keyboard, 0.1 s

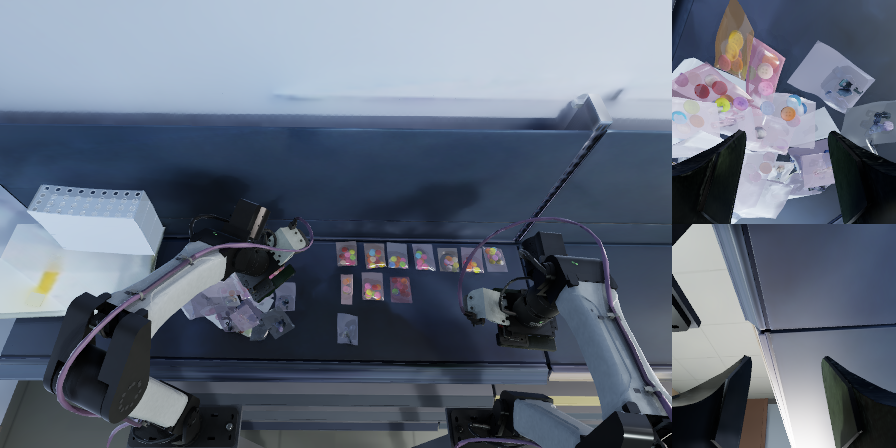R 394 783 247, 0 100 -1, 10 1 100, 57. L -146 831 377, 30 91 29, 55 8 -83, 68. Camera 898, 2 85 53, 100 -2 0

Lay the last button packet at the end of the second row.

R> x1 L> a3 f1
